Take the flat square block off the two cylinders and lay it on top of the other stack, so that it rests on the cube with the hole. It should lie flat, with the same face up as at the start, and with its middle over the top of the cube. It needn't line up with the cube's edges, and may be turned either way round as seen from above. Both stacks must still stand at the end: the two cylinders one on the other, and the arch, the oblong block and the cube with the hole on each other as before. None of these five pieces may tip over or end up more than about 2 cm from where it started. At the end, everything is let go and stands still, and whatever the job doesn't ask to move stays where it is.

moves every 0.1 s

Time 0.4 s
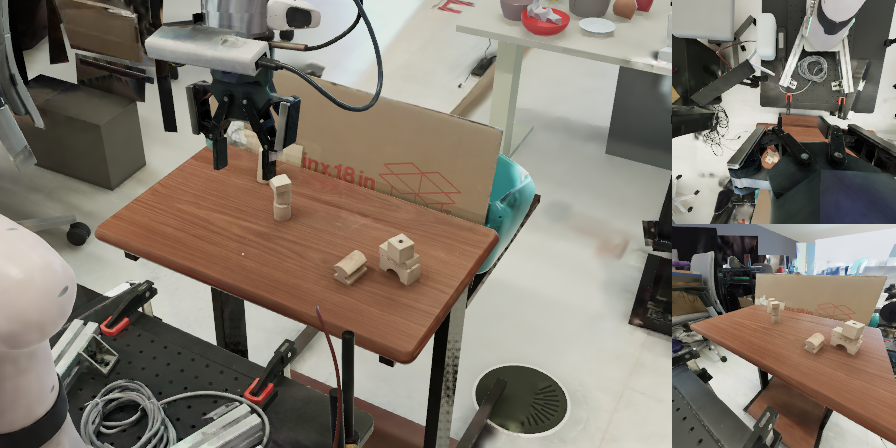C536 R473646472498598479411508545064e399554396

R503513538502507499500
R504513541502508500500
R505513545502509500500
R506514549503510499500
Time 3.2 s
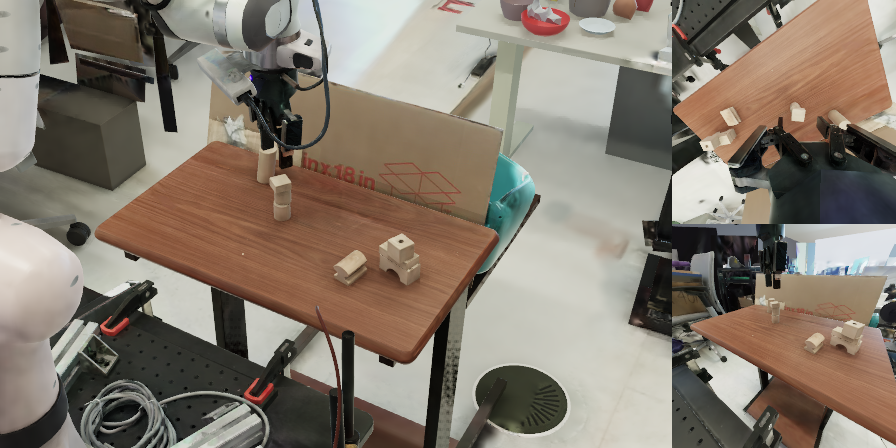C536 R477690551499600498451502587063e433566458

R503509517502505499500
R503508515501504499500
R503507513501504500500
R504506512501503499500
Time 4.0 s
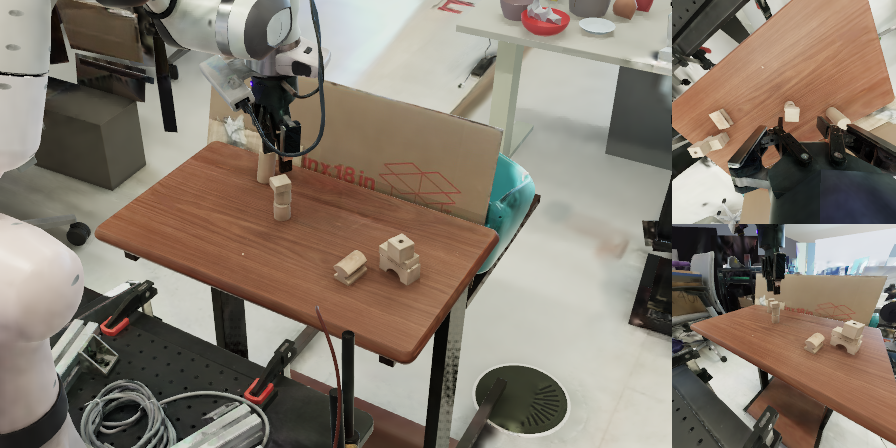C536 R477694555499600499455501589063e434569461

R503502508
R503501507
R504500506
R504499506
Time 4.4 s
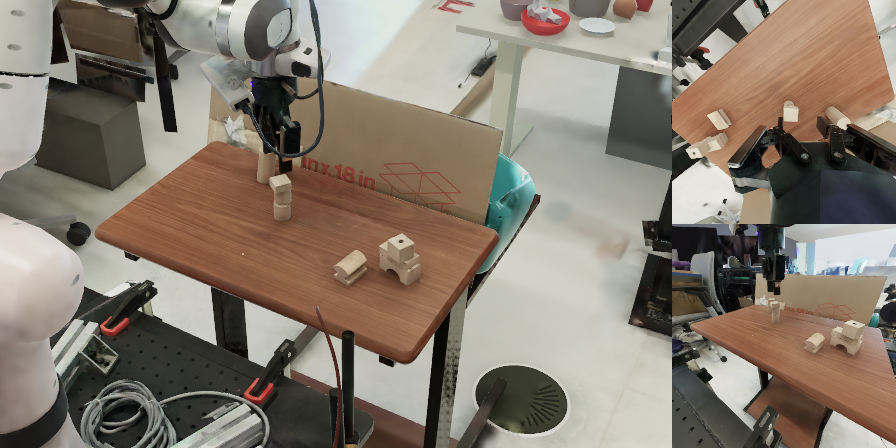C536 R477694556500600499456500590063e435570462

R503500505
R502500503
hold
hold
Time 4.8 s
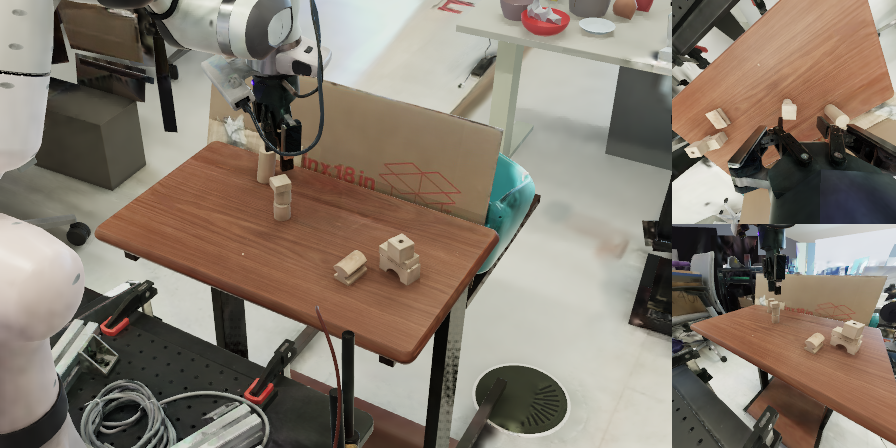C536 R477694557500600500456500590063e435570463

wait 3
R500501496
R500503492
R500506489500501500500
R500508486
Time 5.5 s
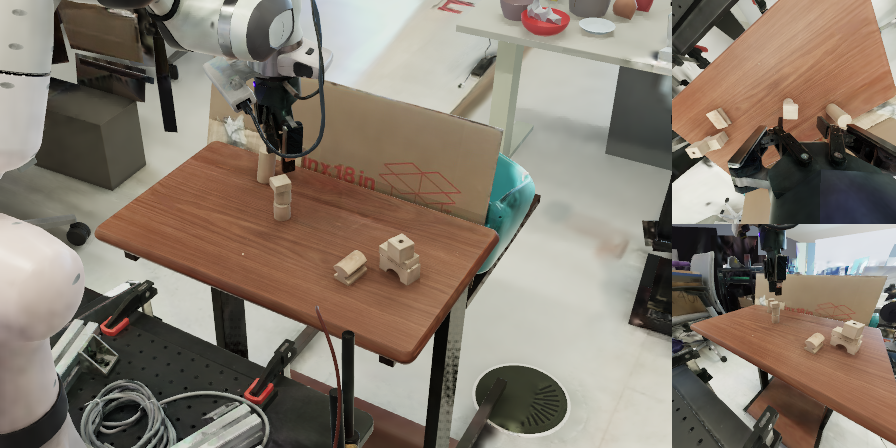C536 R478695557500600500457500590063e435570463

R499512486
R498513487
R497511490
R497510492
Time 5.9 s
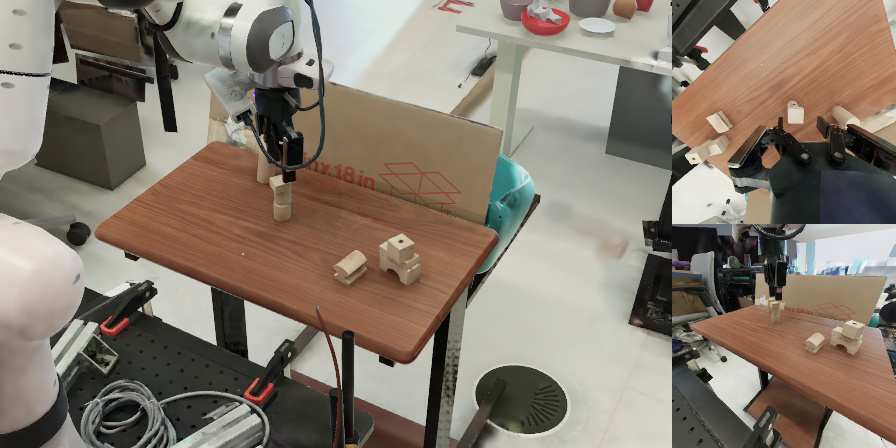C536 R478699554500600499457501591063e435571463

R498510494
R498510495
R499508495
R499507495
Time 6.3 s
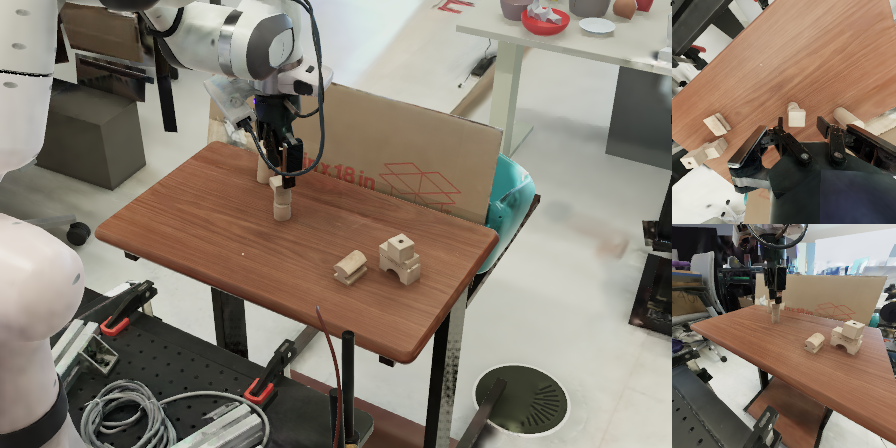C536 R478701554500600500457501591063e436571464

R499507495
R499506495
R499505495
R499503495
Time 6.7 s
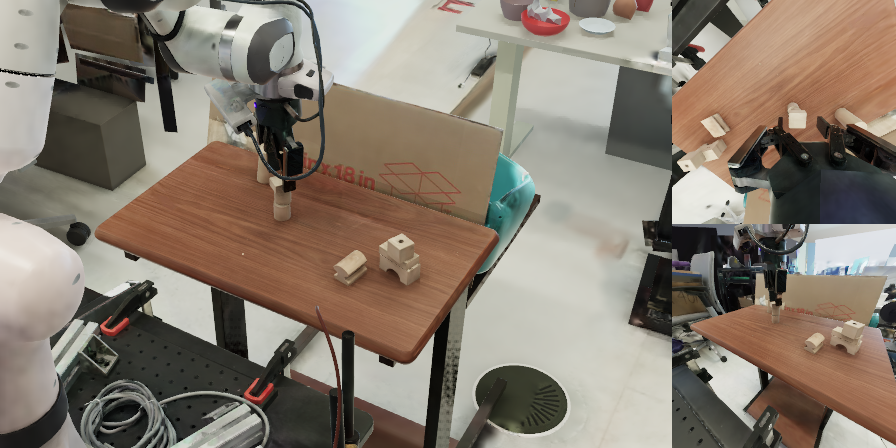C536 R478703554500600500458501591063e436572464

R498502495
R498501495
R498501495
R499500495
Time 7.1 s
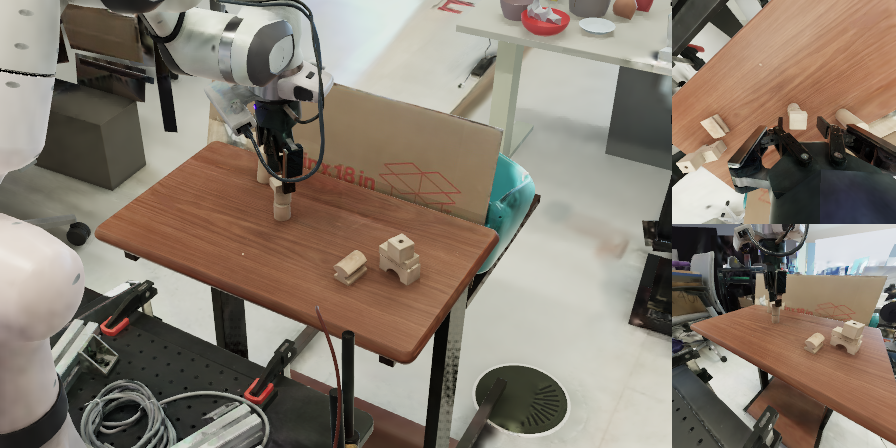C536 R478703554500600500458501591063e436572464

R499499496
R500498497
R500497498
R500497498
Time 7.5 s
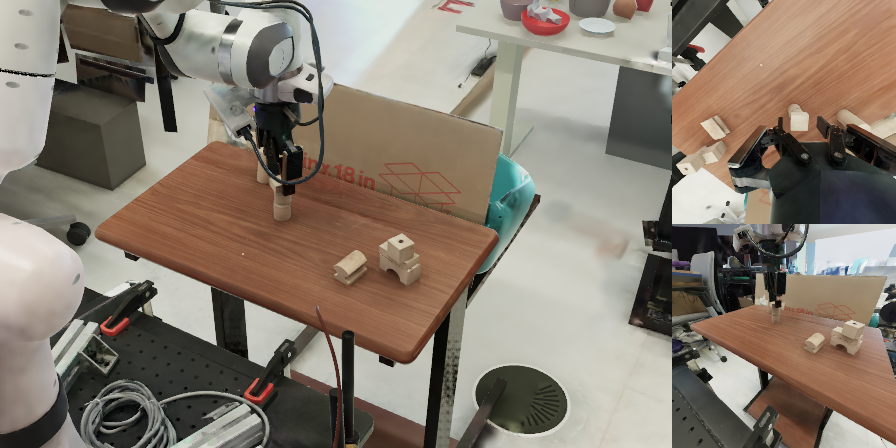C536 R478704553500600500458501591063e436572464

R499497498
R499497499
R499498499
hold
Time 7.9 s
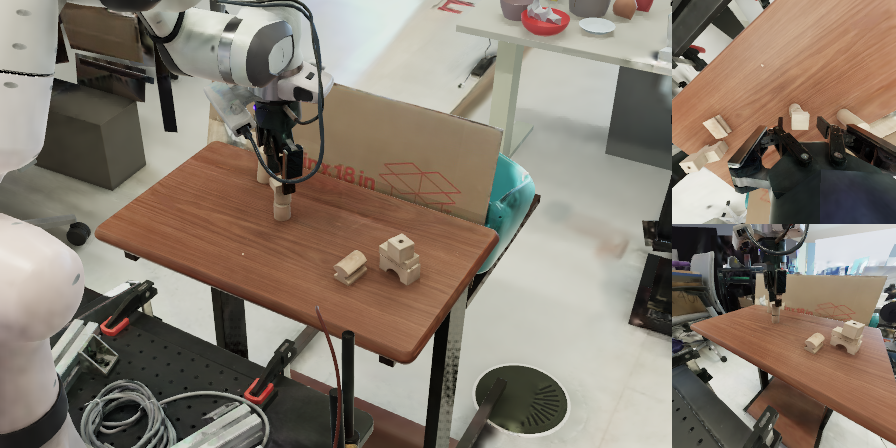C536 R478703553500600500458500591063e436571464

hold
hold
hold
hold
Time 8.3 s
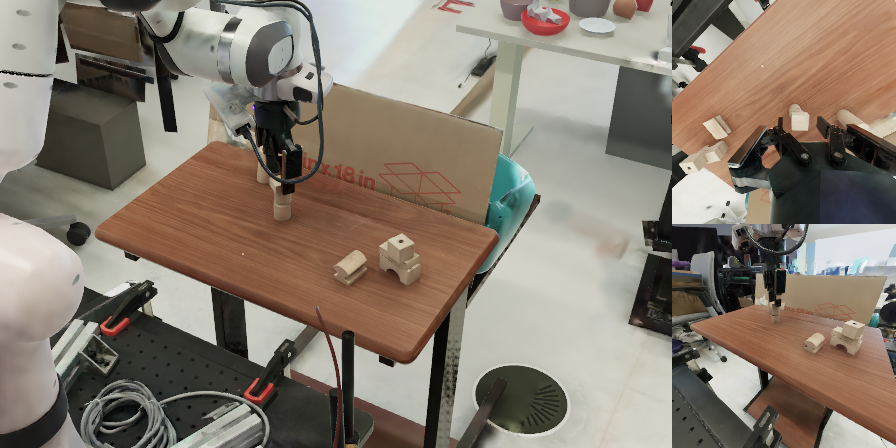C536 R478703553500600500458500591063e436571463

R500501501500500500460
R500501501500500500460
R500501501500500500460
R500501501500500500460
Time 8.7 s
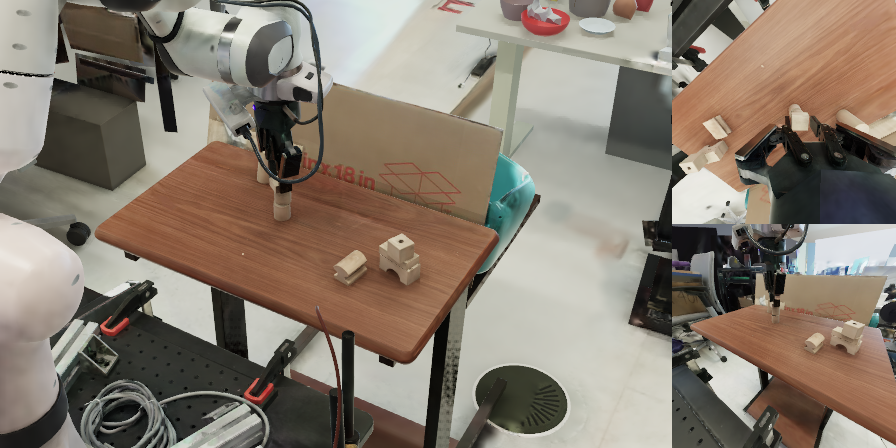C536 R478703553500600500458500591036e436571463

R500501501500500500460
R500501501500500500468
R500501501500500500471
R500501501500500500471
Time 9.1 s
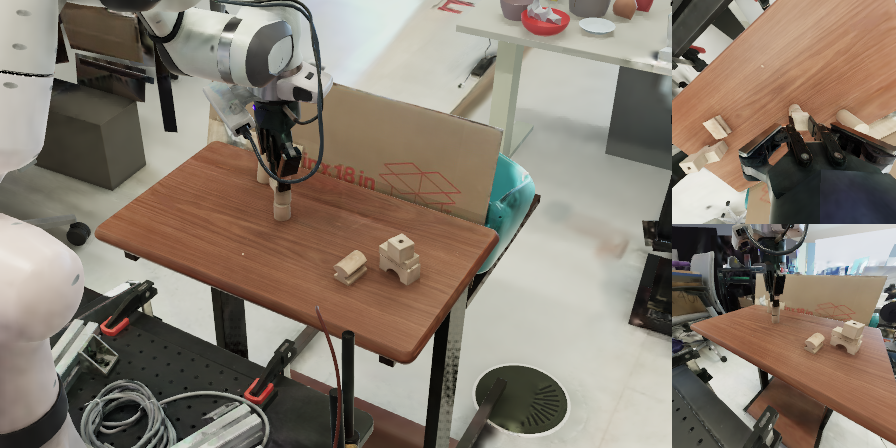C536 R478703553500600500458500591029e436571463

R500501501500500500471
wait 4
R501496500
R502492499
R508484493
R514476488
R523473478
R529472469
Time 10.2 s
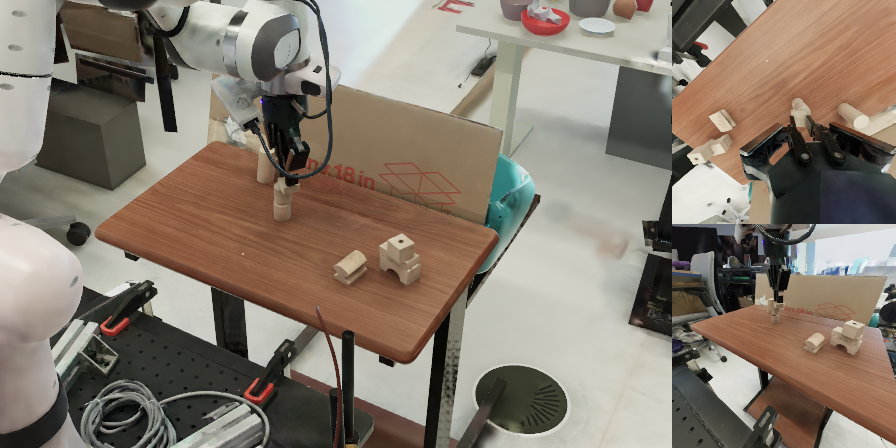C536 R483699551501600501458500591020e436570461

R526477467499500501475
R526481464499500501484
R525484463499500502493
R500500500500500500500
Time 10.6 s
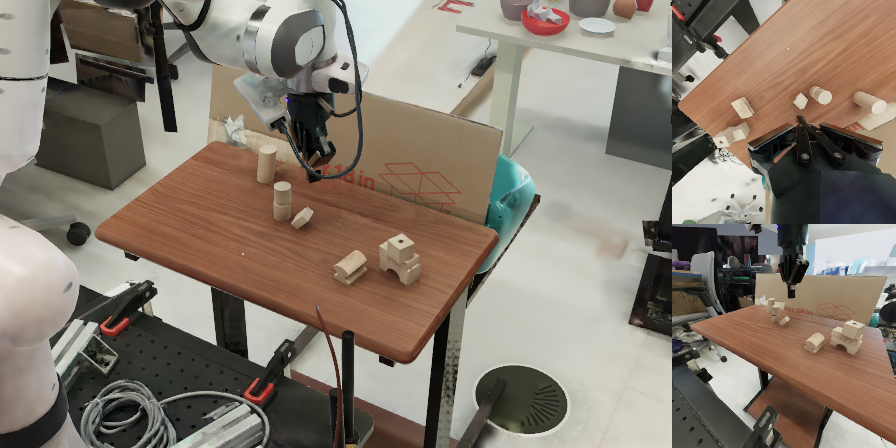C536 R493694543502600501458500591000e438567456

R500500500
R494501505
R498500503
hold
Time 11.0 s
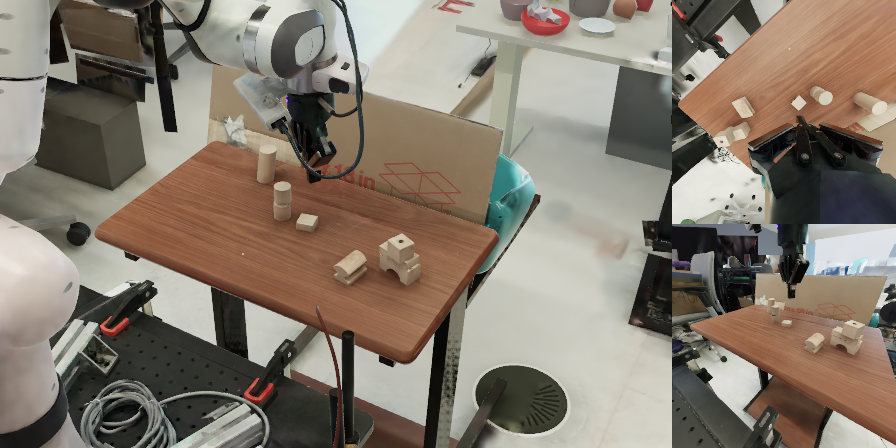C536 R492694544502600501457500590000e438567456

hold
R500502501500504503540
R500504502500506506540
R499507502500511512540
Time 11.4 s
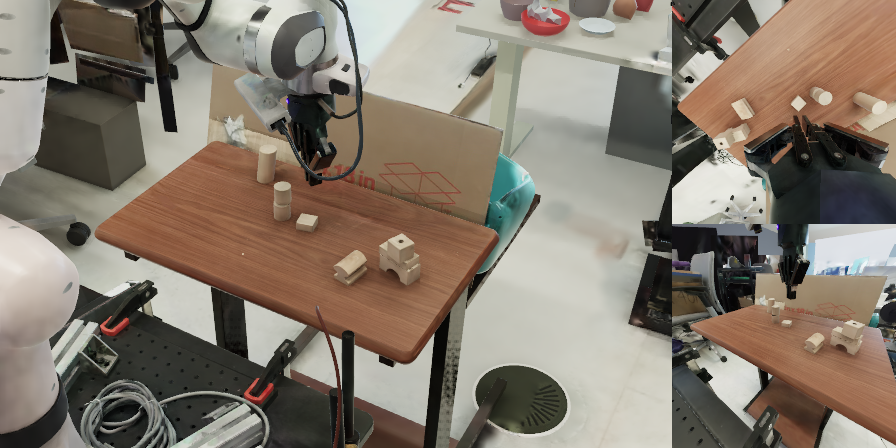C536 R492695544501600501458500591012e438567456

R500510502499515516540
R501511503499517520540
R500512506499517521533
R499512508500517522525
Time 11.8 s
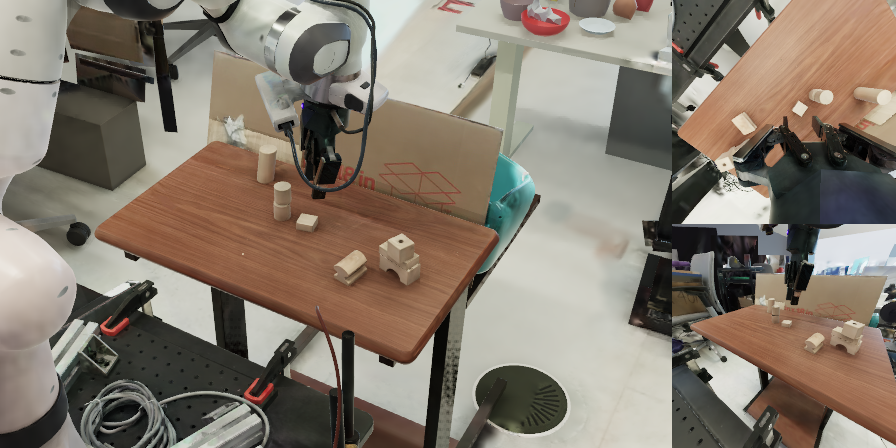C536 R492698542484599500475496597052e443571459

R497512510500517522516
R497511510500518522507
R496511511500518523500
R496510511500519523500
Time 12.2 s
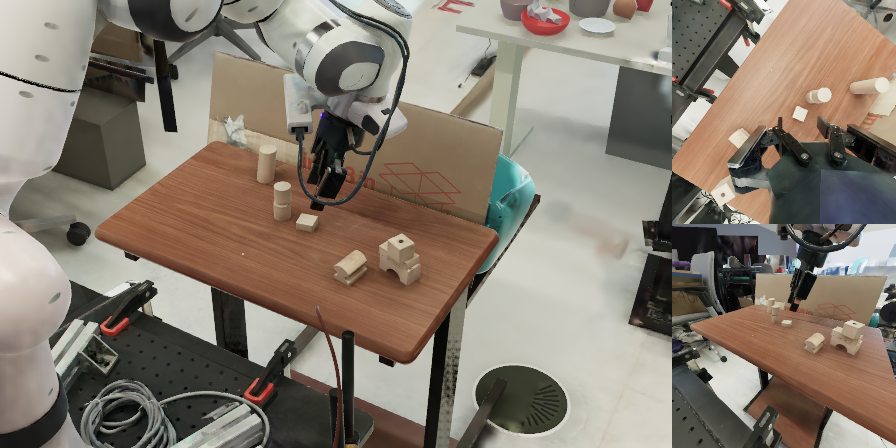C536 R492702542465594504493493600064e450577461

R496509512500519523500
R496509512500519522500
R496508512500519522500
R495507513500519523500
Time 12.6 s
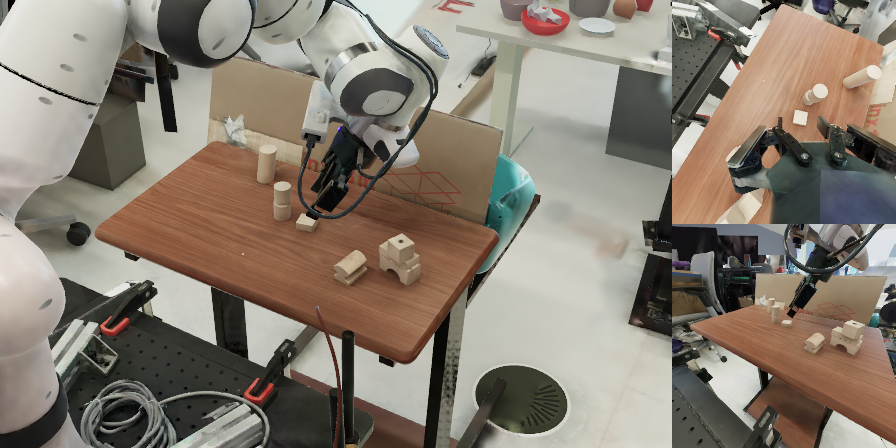C536 R491706542448585511512495599064e457584461

R495507513500519523500
R496506512500516520500
R497505512500514517500
R497502512500511514500
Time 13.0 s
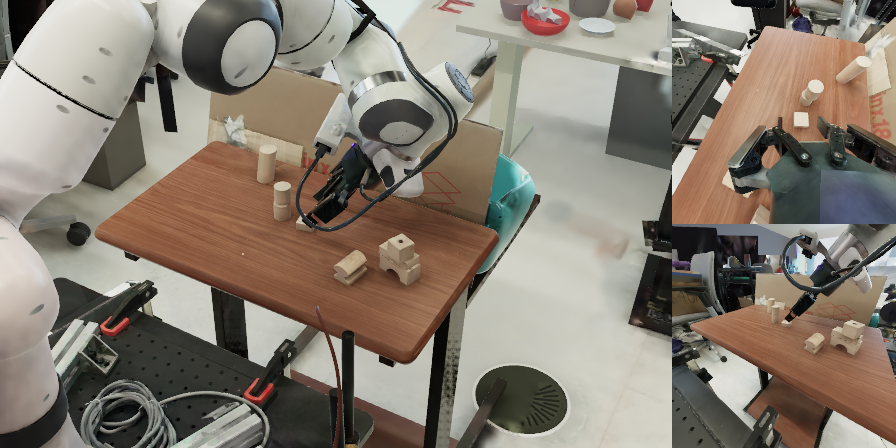C536 R490710543437576518527499596064e463590461

R496501512500507510500
R496500511500505507500
R496499511500503505500
R496498510500503505500
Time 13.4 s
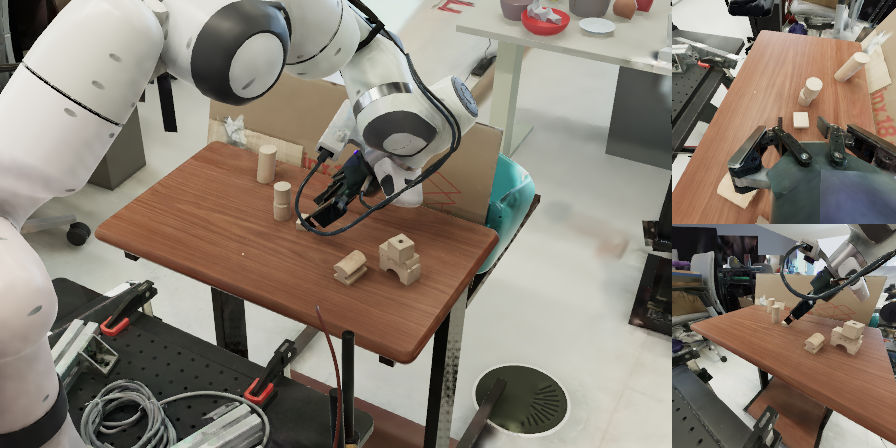C536 R490712544435573520529500596064e465592462

R497496509500503504500
R498495508500503504500
R498495508500503504500
R498495508500503504500
R498495508500503504500
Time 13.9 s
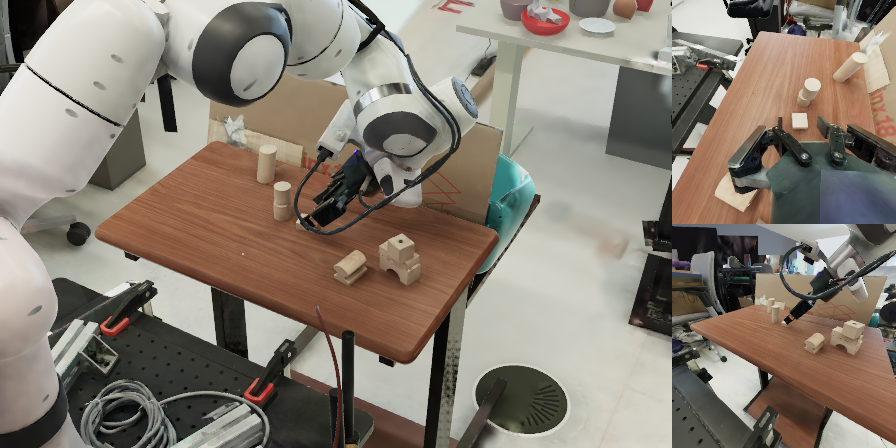C536 R490712545434573521531500595064e465593462

R498496506500502503500
R499497504
R499499502
hold
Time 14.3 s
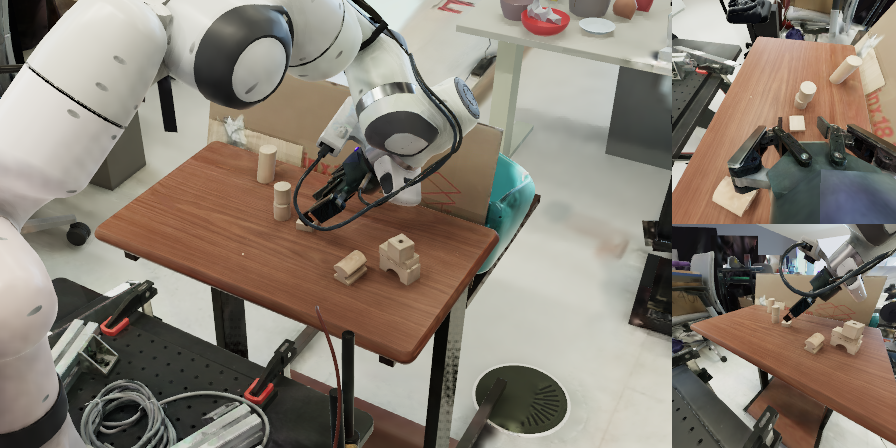C536 R489711546433571522532501595064e465594462

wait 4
R500504499
R500508499
R500512499
R500514499
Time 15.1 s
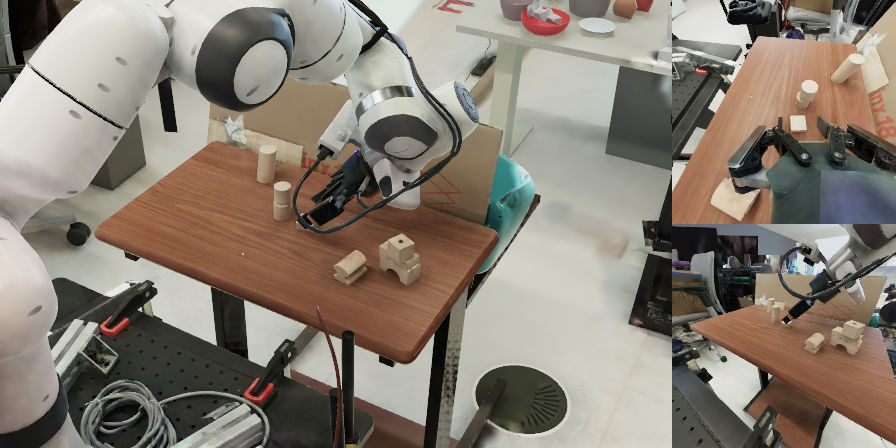C536 R489713545432571521532502595064e465594462

R502513500
R503512501
R504509502
R504507502
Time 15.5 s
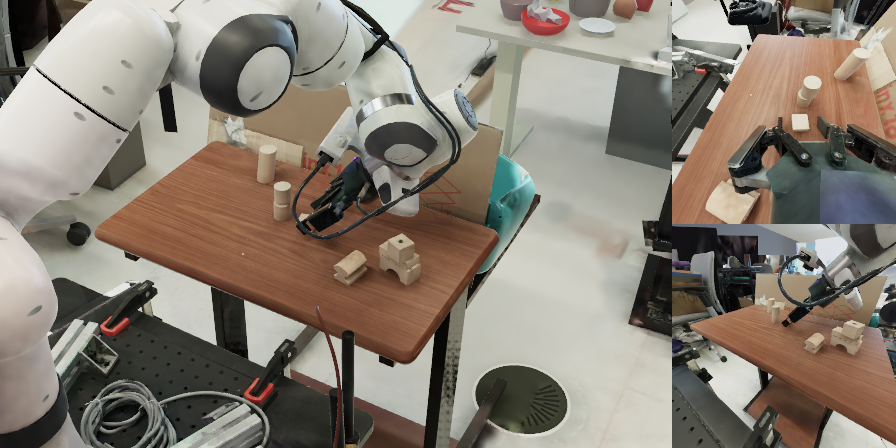C536 R488715545432570521532503595064e466596463

R504505502502499498460
R504504501502499498460
R503504501502499498460
R503503501502499498460
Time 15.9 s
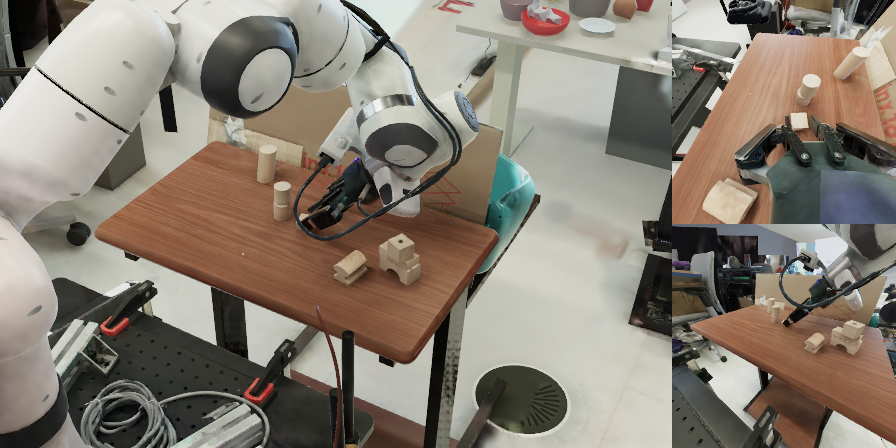C536 R489716546432570521532503595041e466597463

R502503500501499499460
R501502500501500499468
R500502500501500499472
R500502500500500499472
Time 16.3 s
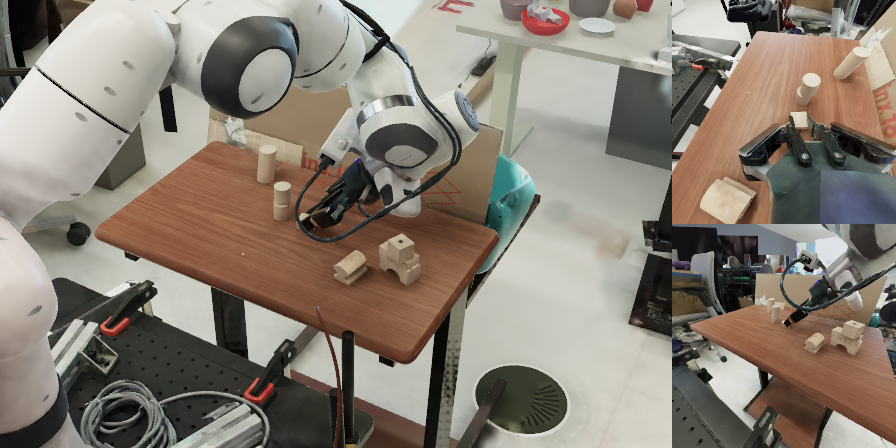C536 R489716546432571521531501595028e466597463

R500502500500500500472
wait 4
R500497499
R500492499
R500490499499500496490
R499488499497500492490
R495487496494500485490
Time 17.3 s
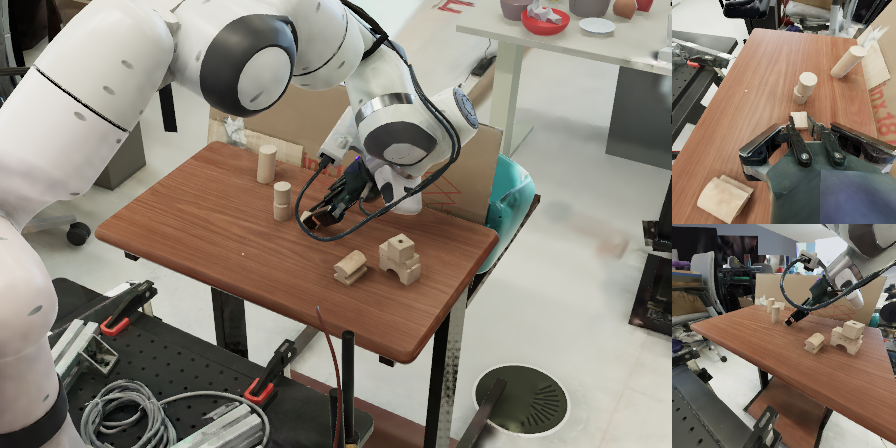C536 R490716547435573523532499595028e465595463

R488485491491500480490
R481484484488499476490
R477484478487499475490
R473483472486500475490
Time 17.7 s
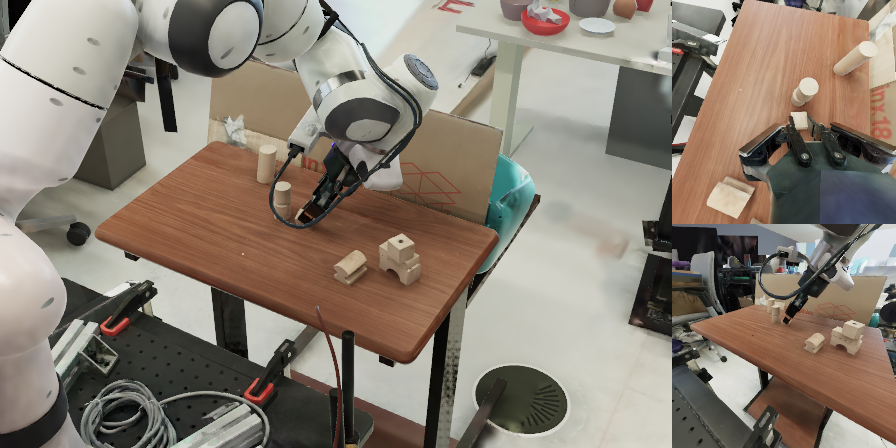C536 R488715548453587518531497595028e456585464

R472483468486501475490
R471483465487501475490
R471482464488501474490
R471483465488501475490
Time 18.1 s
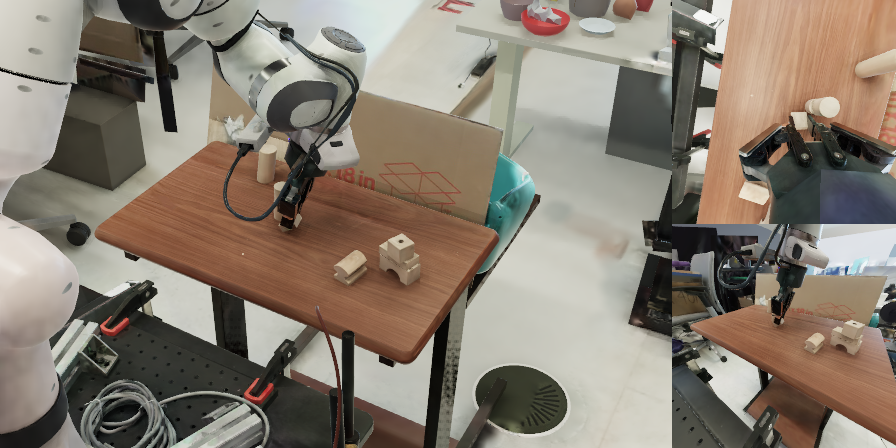C536 R481714543478597508531499595028e442575464

R472483466489501475490
R474484469489502475490
R477485472491502476490
R483487477493502483490
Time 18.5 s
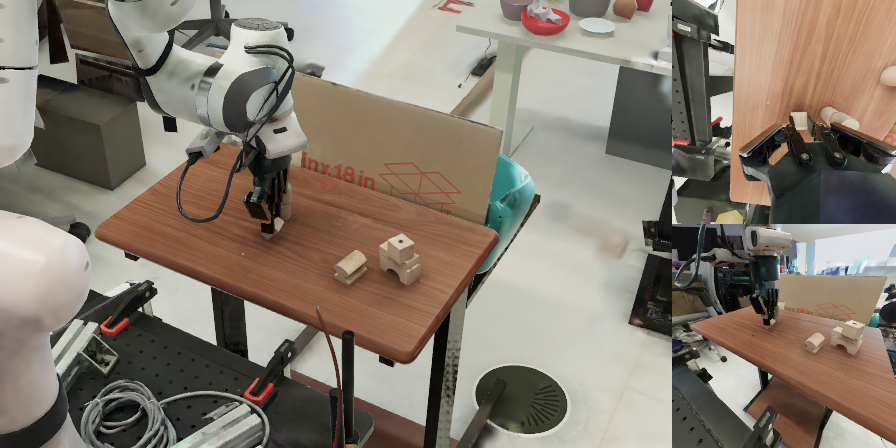C536 R474713537503600499530500595028e430569463

R487488480494502483490
R493489482494502482490
R496489484495502484490
R494491487494502482490
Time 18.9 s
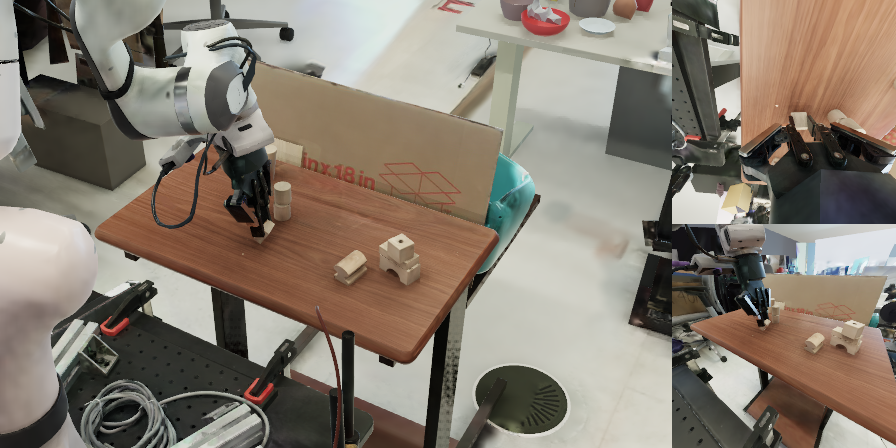C536 R471713534520598494530500595028e422567464

R496491489493502480490
R499492490492502477490
R500495491491503475490
R503497493490503474490
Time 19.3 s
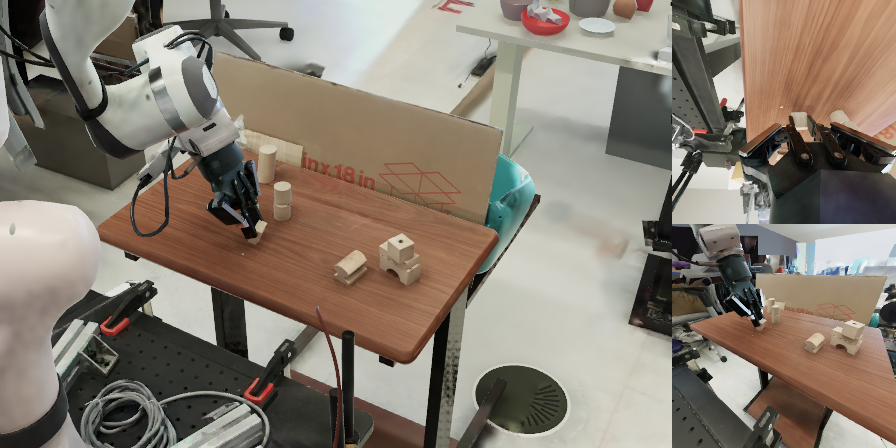C536 R468712533539591488530500596028e413568466

R507497495490503473490
R510496498491502474490
R512495500492502475490
R514493501494502479490
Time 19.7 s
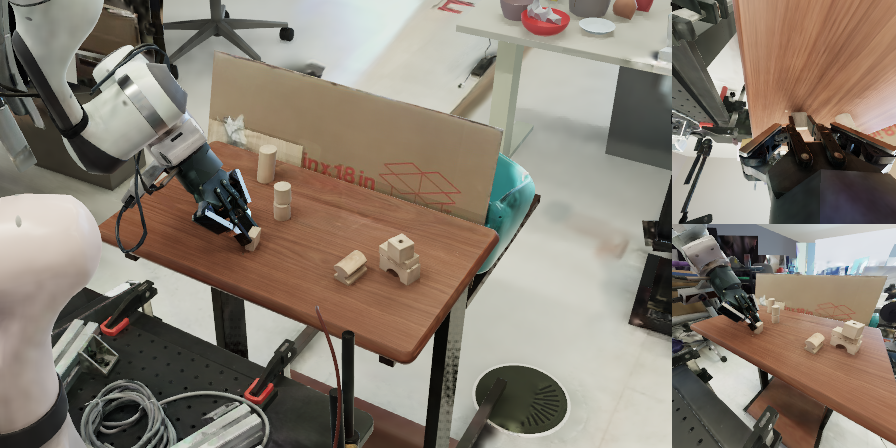C536 R467714531557580481530501595028e404573471

R514492502495502482490
R514490502497501486490
R514489501499501490490
R513489500500501493490
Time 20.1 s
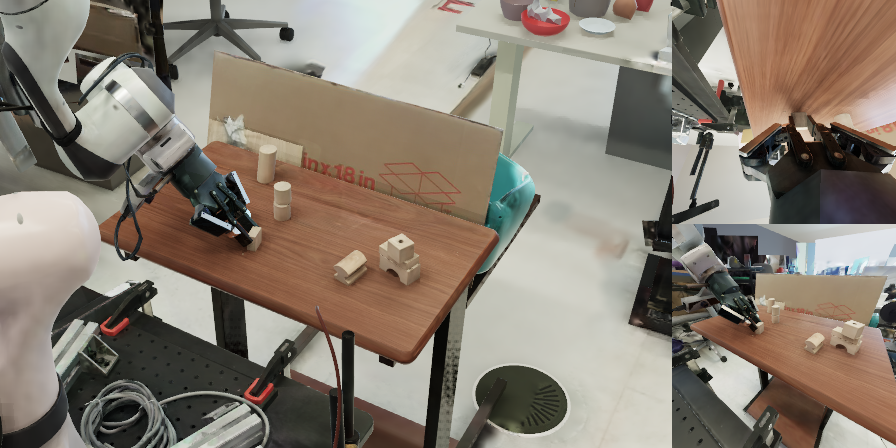C536 R467715532564574479530501595028e400576474

R512489499500501494490
R511489499500501494490
R510489500500501495490
R507490500500501496490
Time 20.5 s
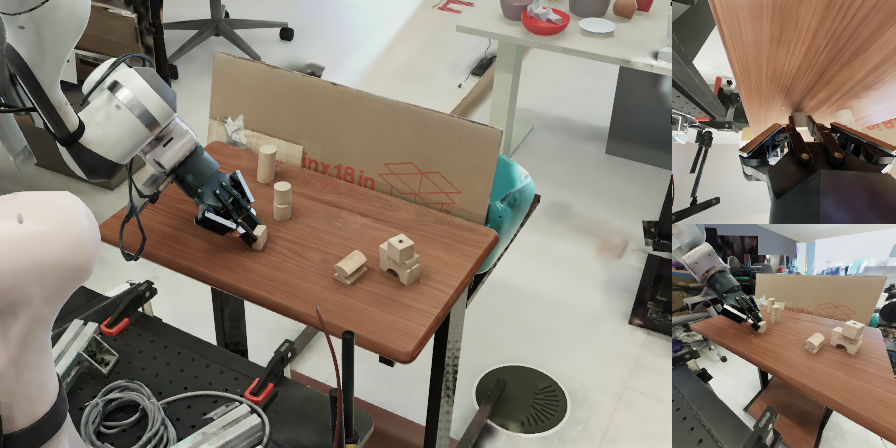C536 R469714532566572479531500595028e400576474

R504492500499501497490
R501495500
R500498499
R499500499
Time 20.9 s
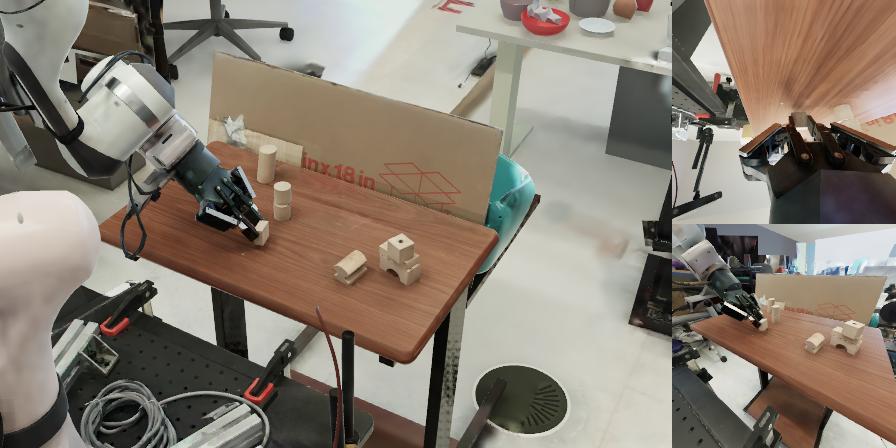C536 R470712532568570478532499595028e399576474

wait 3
R500503499
R500506499
R500508499
R500510500
R499509501
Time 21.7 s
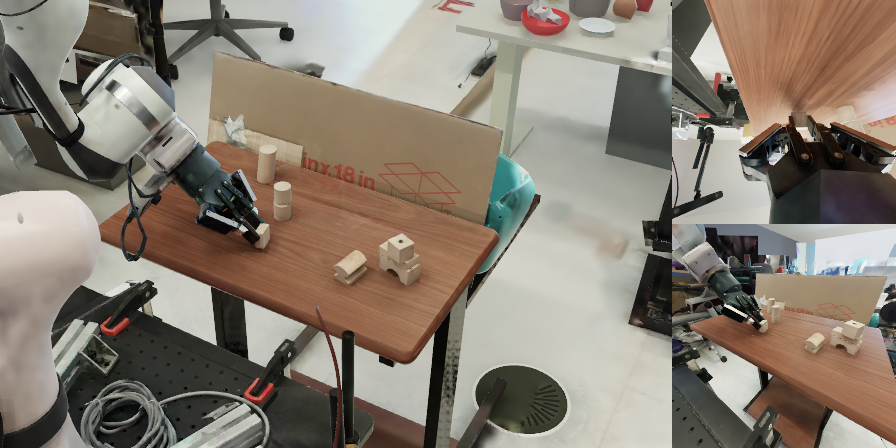C536 R470713531568570477532500595028e399577475

R499509502
R498507504
R498506505
R498505505502499502532
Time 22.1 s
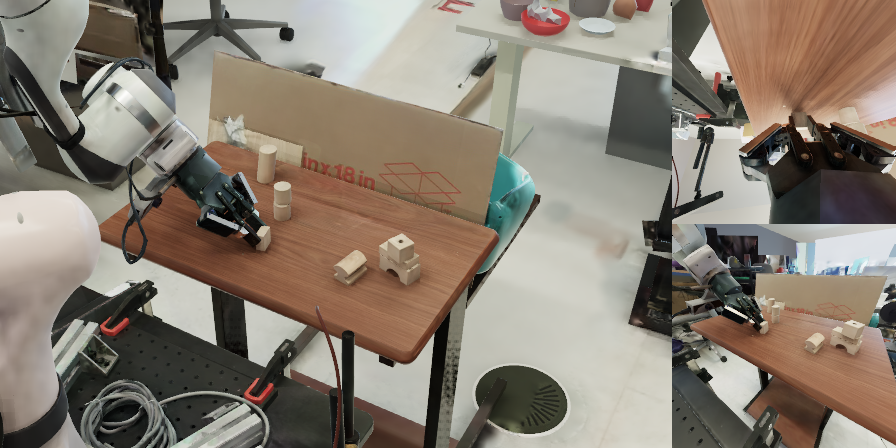C536 R471714531568569477532500595028e399578475

R498505504502499502532
R497505504502499502532
R498504503501500501523
R499504501501500501515
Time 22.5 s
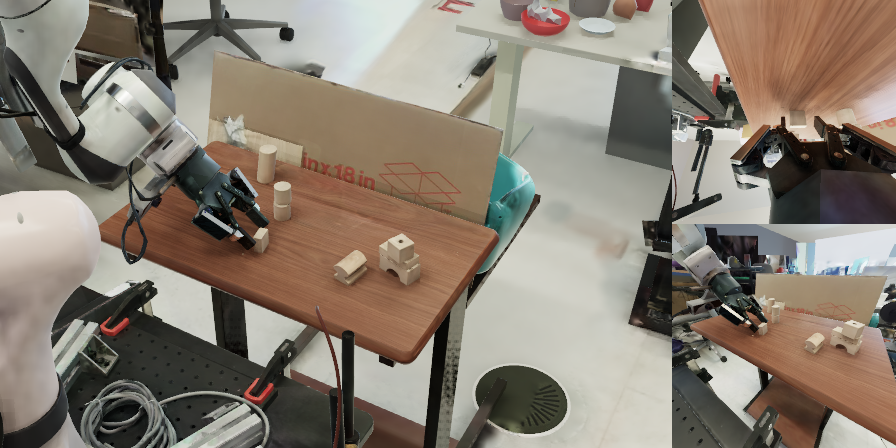C536 R470714532568570478531500595057e398578475

R499503501501500501506
R500502500
hold
hold
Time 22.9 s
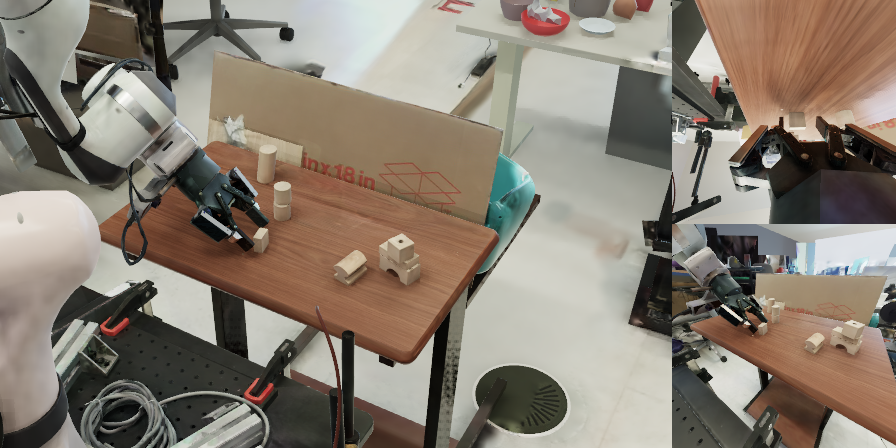C536 R470715532568570478531499595060e398578475

hold
hold
hold
hold
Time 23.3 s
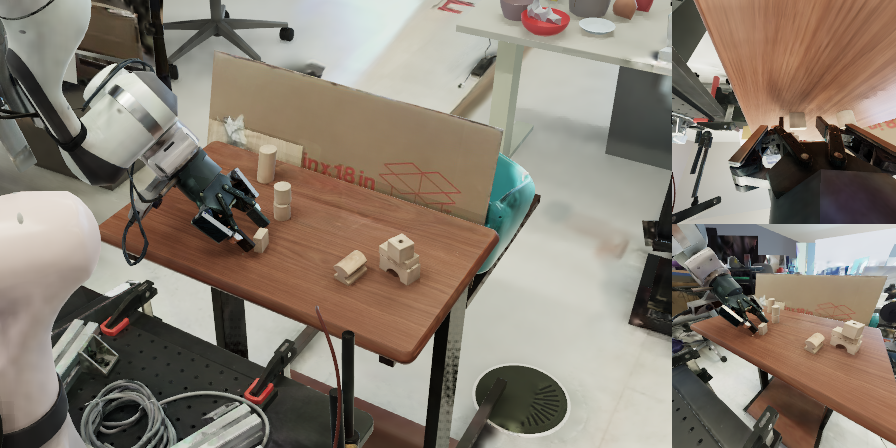C536 R470715532567571478532499595060e399578476

R499497500501500504500
R499496500502500507500
R500494499505500514500
R499491497506500521500
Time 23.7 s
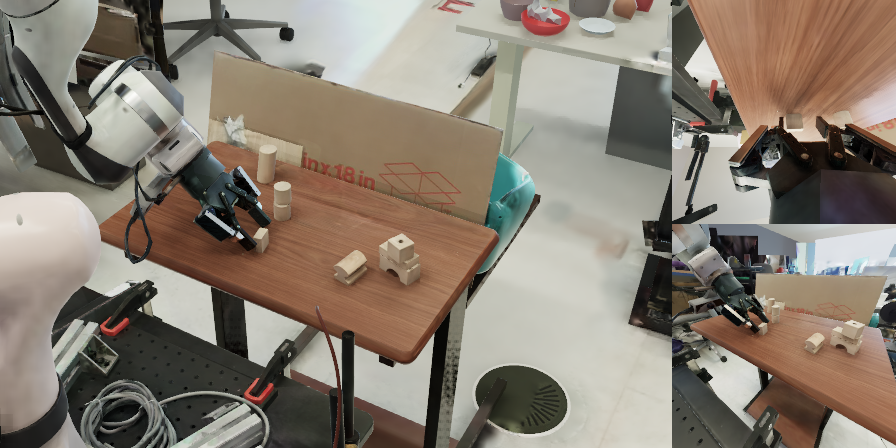C536 R471716533563575481531498595060e402577475

R498489494507500525500
R496487493508500528500
R494488493508500528500
R492490493508499528500
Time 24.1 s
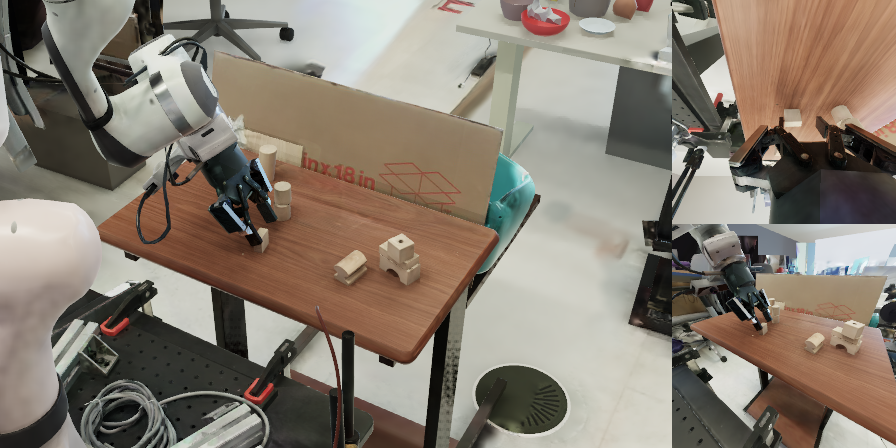C536 R473714533542590487533498594060e414570469

R491493493508499527500
R491495494509498527500
R491497494509498526500
R492497495509498526500
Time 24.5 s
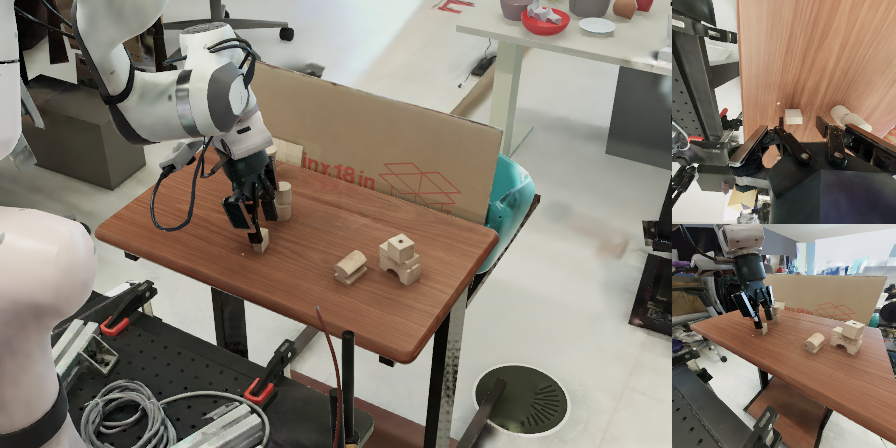C536 R472713533517598495533500594060e424567462

R493498495509498526500
R493498496509498526500
R493498496509498526500
R492498498508498526500
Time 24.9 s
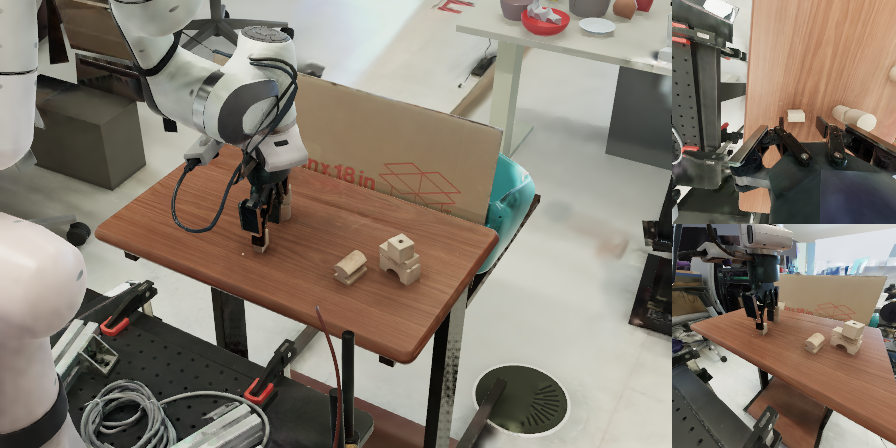C536 R473713531492600504534499594060e434567458

R492498500508498526500
R492499503509498527500
R492502505509498528500
R492504506510498528500
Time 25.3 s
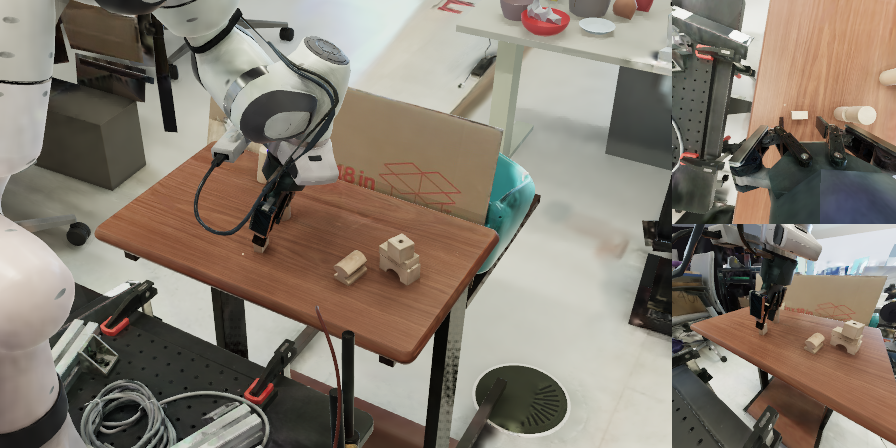C536 R473711530468594511533501594060e441568455

R493506508510498528500
R493506509511498528500
R493505511511499526500
R494505511510499524500
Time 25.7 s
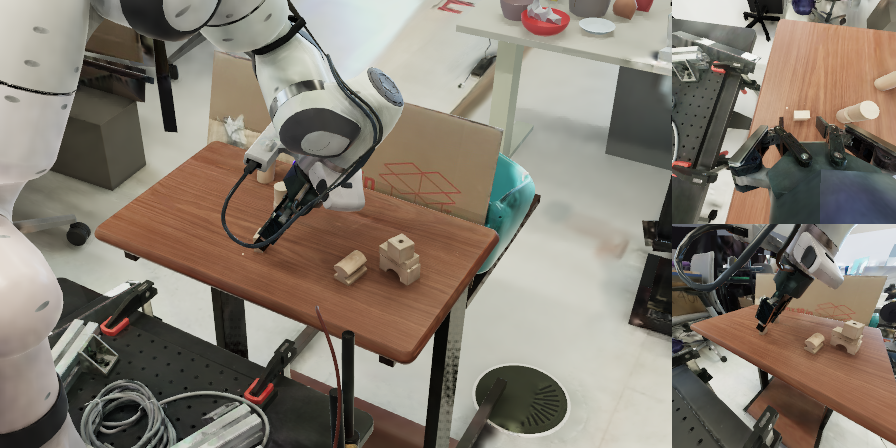C536 R473712529446583517532502595060e451573455

R493504512509499520500
R493503512507499516500
R492501513506499512500
R491500512505499508500
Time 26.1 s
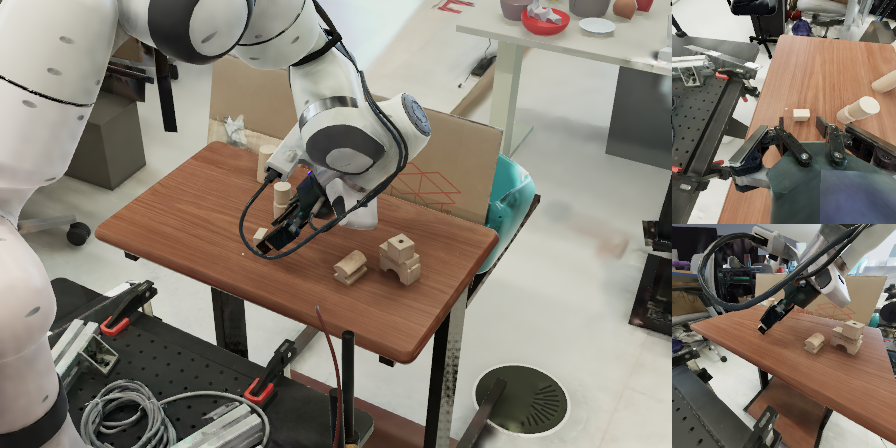C536 R473713529436575520532502595060e457578455

R491499511504500506500
R491498509503500505500
R492498508503500505500
R494499506502500504500
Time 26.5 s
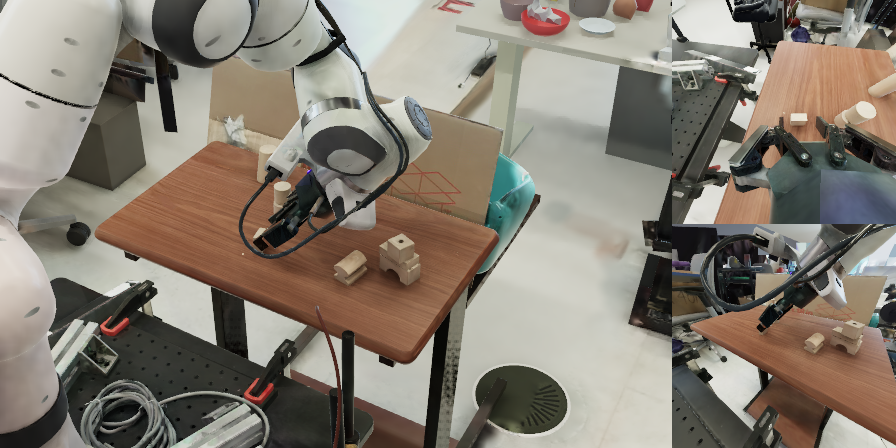C536 R471712531434572521532501595060e457579455

R497501504
R498502502
hold
hold
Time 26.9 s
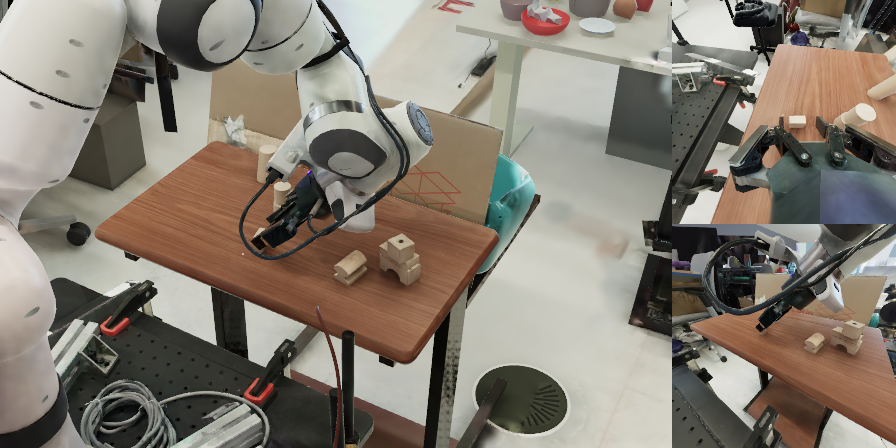C536 R471713532432570522532501595060e458580456

hold
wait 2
R500502497
R501504496
R501505495
